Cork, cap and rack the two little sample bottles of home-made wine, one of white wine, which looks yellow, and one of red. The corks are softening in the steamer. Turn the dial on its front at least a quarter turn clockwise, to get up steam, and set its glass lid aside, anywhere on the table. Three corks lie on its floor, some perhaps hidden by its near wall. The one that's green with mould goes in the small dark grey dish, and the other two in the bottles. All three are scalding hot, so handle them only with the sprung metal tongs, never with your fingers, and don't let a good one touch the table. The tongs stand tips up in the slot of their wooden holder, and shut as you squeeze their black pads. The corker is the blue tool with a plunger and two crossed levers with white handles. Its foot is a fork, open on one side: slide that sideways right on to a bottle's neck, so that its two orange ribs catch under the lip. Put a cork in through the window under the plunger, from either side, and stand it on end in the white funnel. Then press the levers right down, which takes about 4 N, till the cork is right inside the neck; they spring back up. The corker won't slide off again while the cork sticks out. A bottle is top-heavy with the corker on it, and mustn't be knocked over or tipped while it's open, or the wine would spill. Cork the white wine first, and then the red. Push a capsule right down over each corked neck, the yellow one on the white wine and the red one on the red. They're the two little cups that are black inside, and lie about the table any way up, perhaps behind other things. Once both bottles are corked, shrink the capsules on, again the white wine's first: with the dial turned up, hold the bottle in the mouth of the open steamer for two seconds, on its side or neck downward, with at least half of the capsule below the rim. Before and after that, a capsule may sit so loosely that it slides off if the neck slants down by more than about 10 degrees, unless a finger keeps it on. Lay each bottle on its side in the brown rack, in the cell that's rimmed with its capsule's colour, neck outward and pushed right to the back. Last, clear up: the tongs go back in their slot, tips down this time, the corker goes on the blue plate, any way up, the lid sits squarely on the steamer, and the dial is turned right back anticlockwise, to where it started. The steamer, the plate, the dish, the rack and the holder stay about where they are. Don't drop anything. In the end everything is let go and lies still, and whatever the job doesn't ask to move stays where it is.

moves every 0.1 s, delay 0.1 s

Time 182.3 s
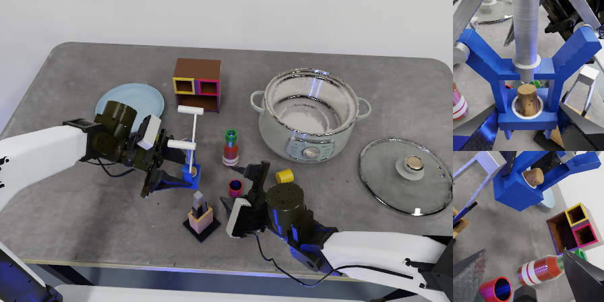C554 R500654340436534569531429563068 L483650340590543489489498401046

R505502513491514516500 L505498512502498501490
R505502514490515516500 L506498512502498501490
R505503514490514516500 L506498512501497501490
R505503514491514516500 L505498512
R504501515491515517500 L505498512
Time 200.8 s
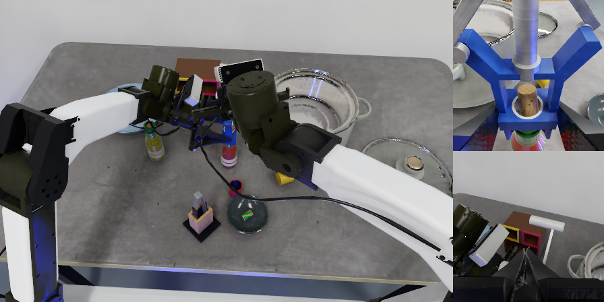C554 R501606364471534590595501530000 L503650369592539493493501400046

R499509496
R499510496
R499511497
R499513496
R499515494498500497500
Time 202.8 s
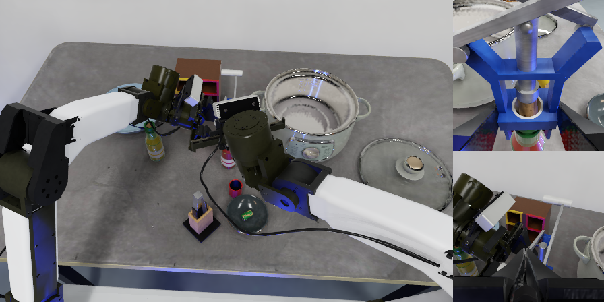C554 R500618357471534590595501530000 L503650369592539493493501400046

R501511497
R501511497
R501512497
R501512498
R501512498
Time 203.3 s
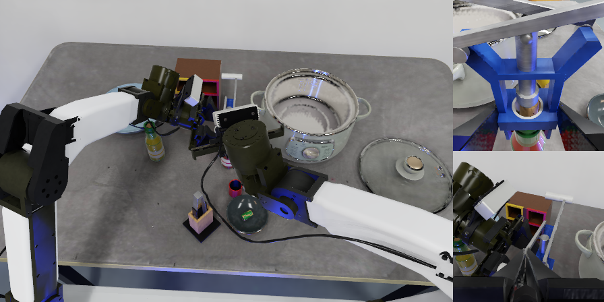C554 R500621356471534590595501530000 L503650369592539493493501400046

R501512498
R501512498
R501512498
R502513498
R501515498
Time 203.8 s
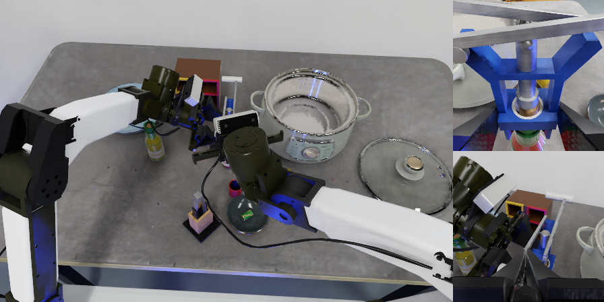C554 R500624355471533590595502530000 L503650369592539493492501400046

R502517499
R502518498
R502518498498499497500
R502519498498499497500
R502520499498500496500
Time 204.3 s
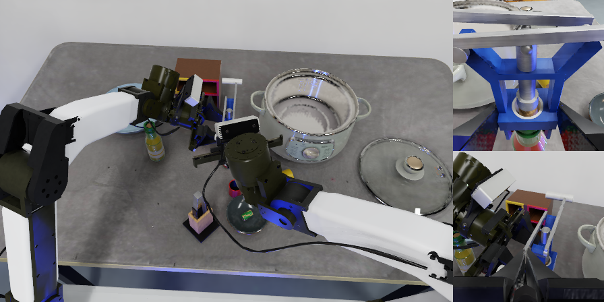C554 R500626355471531590595503530000 L503650369592539494492502400046

R502521499498500496500
R502518500498500497500
R502516500498500497500
R502516499498500497500
R502517499499500497500
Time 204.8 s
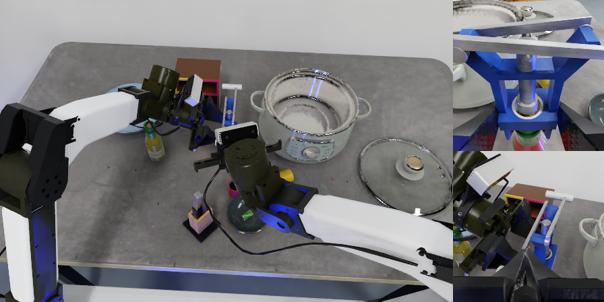C554 R500630356471532590595503530000 L503650369592539494493502400046

R502517500499500497500
R502517501498500497500
R502517501498500497500
R502518500498499497500
R502517500498499497500
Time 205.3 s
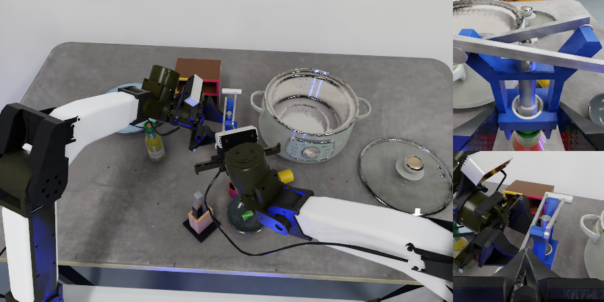C554 R500634356471532590596503529000 L503650369592539494492502400046

R502517500498500497500
R502518500498500497500
R503518500498500497500
R503518501498499497500
R503519501498499496500
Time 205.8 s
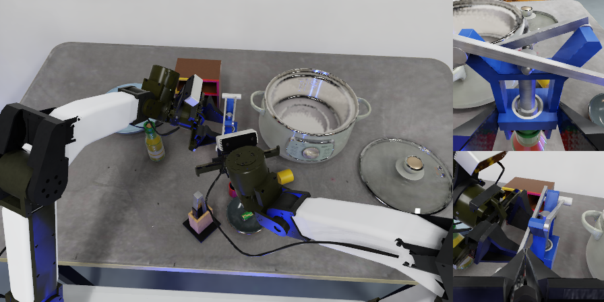C554 R500637358471531590595504530000 L503650369592539494492502400046

R502519500498500496500
R503516499498500496500
R503514498498500496500
R502513497497500496500
R503512497497500496500
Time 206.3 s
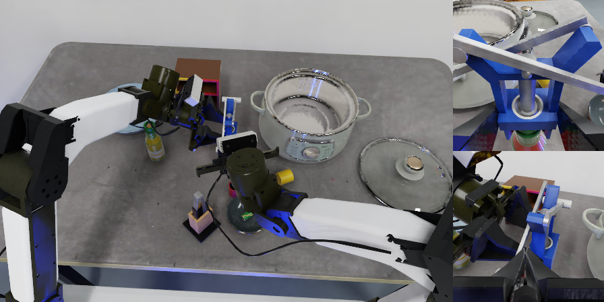C554 R500639358471531591595503530000 L503650369592539494492502400046

R503513497497500496500
R503512498498500496500
R502511498498500497500
R502508498
R502507499
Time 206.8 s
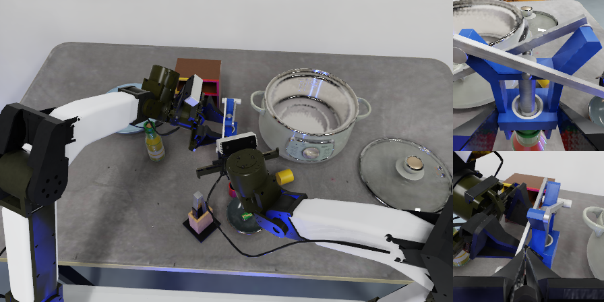C554 R500640358471532590595503530000 L503650369592539494492502400046

R502507499
R501504489
R501501479
R501499474
R501496475
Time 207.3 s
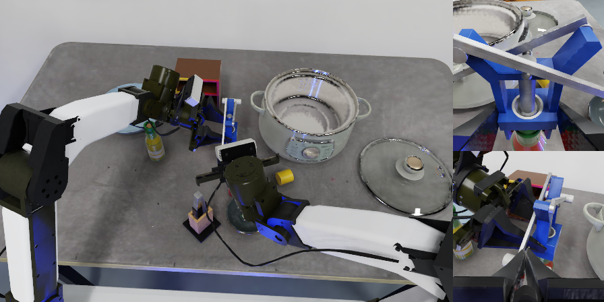C554 R500640351471534589595501531000 L503650369592539494492501400046

R500495476
R498488478503502504500
R498502487503501505540
R499518497502501505540
R497511502503501506540
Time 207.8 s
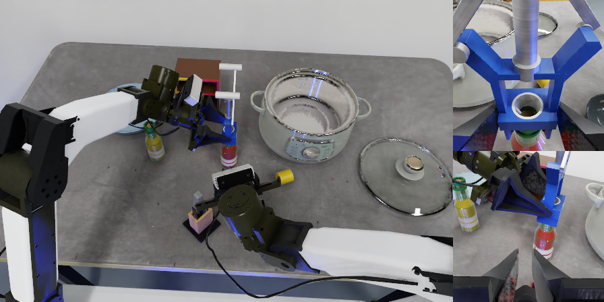C554 R501647342473538588595496531021 L503650369592539493493500400046

R504500514504496509535
R512497524505491511522
R510496521505490509509
R501497521505492507500
R498502525506495505500
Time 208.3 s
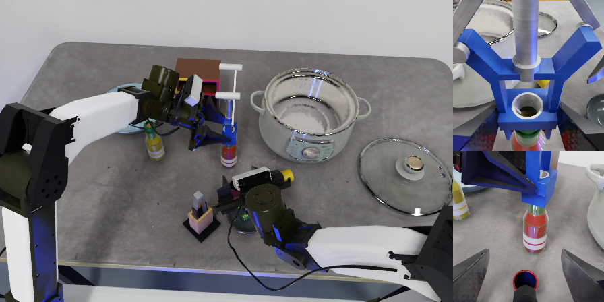C554 R507657349464537586593501538065 L503650369592539493493500400046

R500505525506498504500
R498496517506498504500
R494493514505501504500
R491495514505503504500
R492496515504505504500
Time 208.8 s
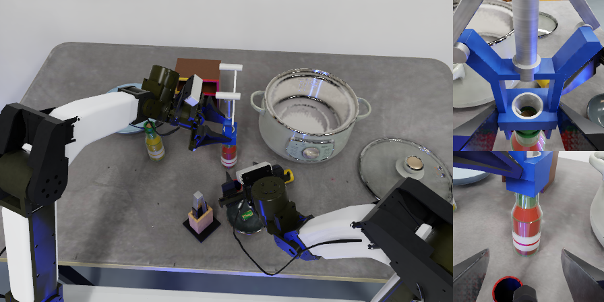C554 R509664355465538585592500538065 L503650369592539493493500400046

R493492513505505505500
R493490512505504505500
R494490510504503505500
R494490510504503505500
R494490510504502504500
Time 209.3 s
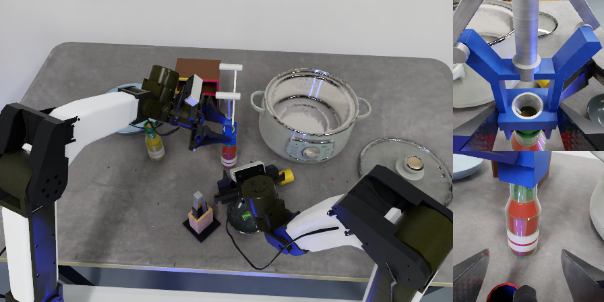C554 R508668359470539587595499533065 L503650369592539493493500400046

R494490510504502504500
R494490509505502504500
R495488507505502504500
R495485506505501505500
R495484505505501505500
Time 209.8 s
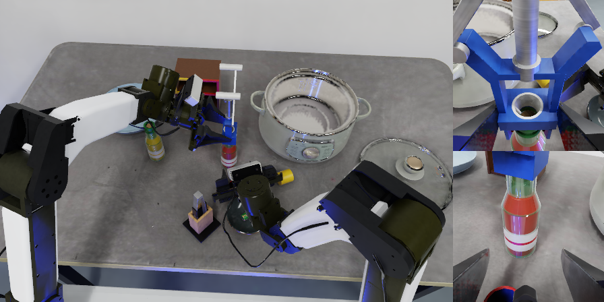C554 R507670360473539588595498530065 L503650369592539493493500400046

R495485505504500505500
R495485505504500505500
R495485505504500505500
R496488504504500504500
R497493502502500503500
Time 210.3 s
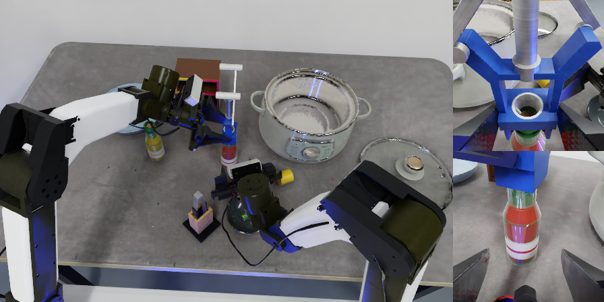C554 R507668361472536589595500530065 L503650369592539493493500400046

R498496501
hold
hold
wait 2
R497504508
R494506516
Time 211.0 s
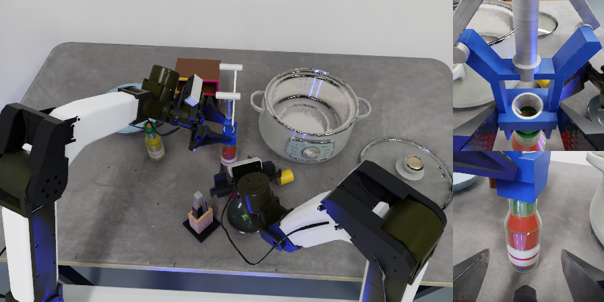C554 R506666362472534590596501530065 L503650369592539494493500400046

R495508517
R496506514
R497505511
R498504509
R498503508
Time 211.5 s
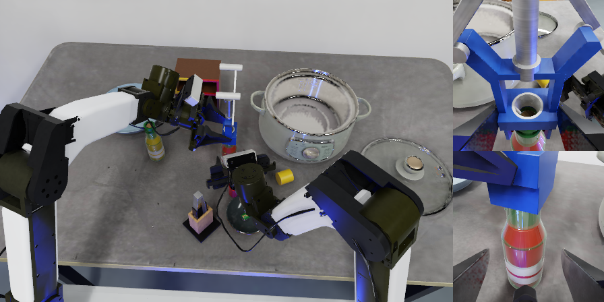C554 R504669369472535589595502530065 L503650369592539494493500400046

R498503507
R499504507
R499505507
R499504507
R500503504
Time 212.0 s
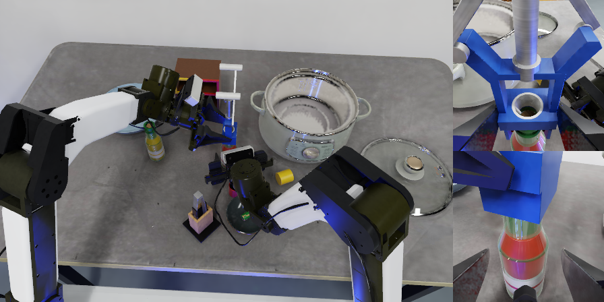C554 R503670372472534590596502530065 L503650369592539494493500400046

R501502501
R501502500500500499492
R501502500500500499492
R501502500500500499484
R501502500500500499484
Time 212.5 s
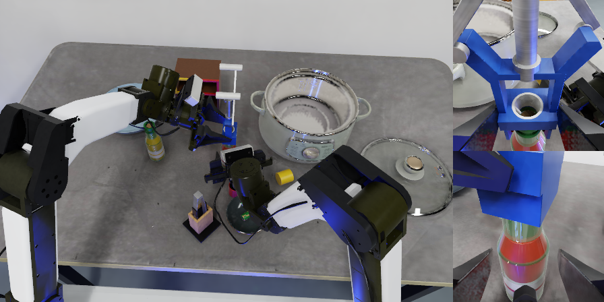C554 R502670373471534589595502530053 L503650369592539494493500400046

R501502500500500499484
R501501500500500499484
R502501501500501499484
R502501501500501499492
R502501501500501499492
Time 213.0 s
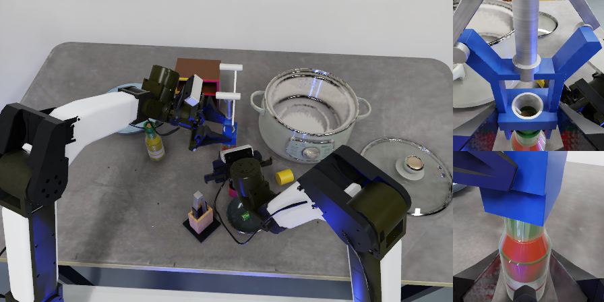C554 R502670373471534589595502531042 L503650369592539494493501400046

R502501501500501499492
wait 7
L503500500
L506500500
L507500500
L509500500
L510500500
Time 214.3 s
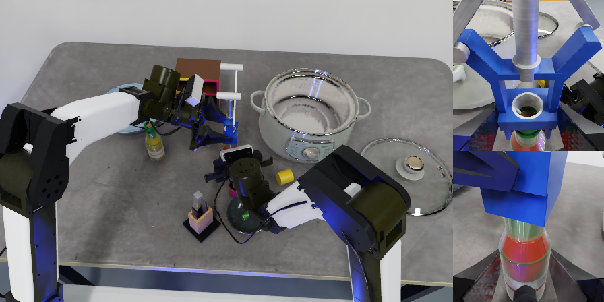C554 R503670373473534590596501529042 L504650370592539494493501400046

R498500499 L510500499
R498500498 L510499499
R498500498 L511499499
R498500499 L510500499
R498500499 L510500499
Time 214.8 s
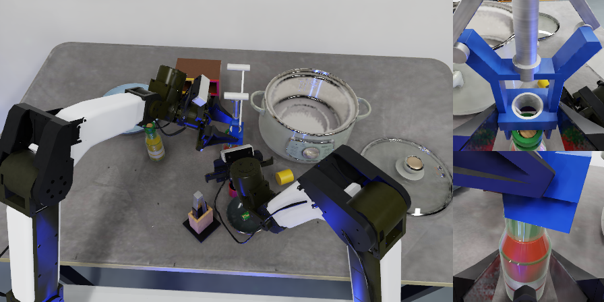C554 R503670373473534590596500529042 L508650369592539494493501400046

R498500499 L510499499
R498501498 L510499499
R498500499 L510499499
R498500499 L510499500
R498500499 L510499500
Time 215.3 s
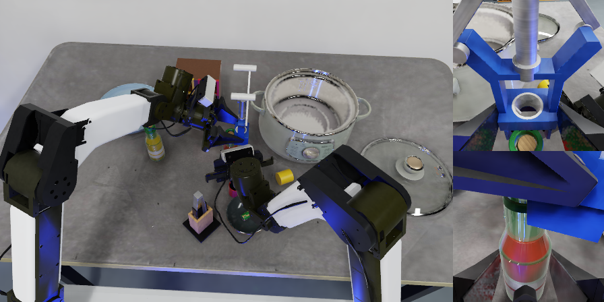C554 R503670373473535590596500529042 L510650369592540494493501400046

L506498500
L504491500501501497490
L504488500502502496490
L504488500503502496490
L503488500503502496490
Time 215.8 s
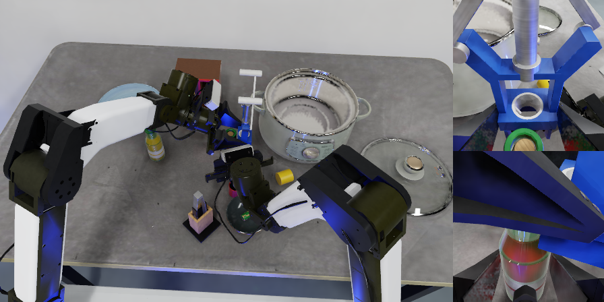C554 R503670373473535590596500529042 L512653369590543494494498400046

L503488500503502496490
L503489499502502497490
L502491499
L501493500
L501496500
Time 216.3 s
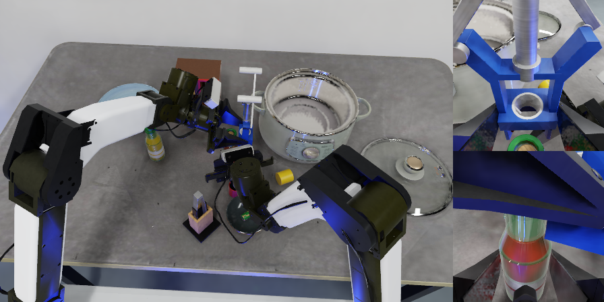C554 R503670373473535590596500529042 L512651369591541494493500400046

hold
hold
hold
R500500500500500500525
R500500500500500500525
R500498501501500501516
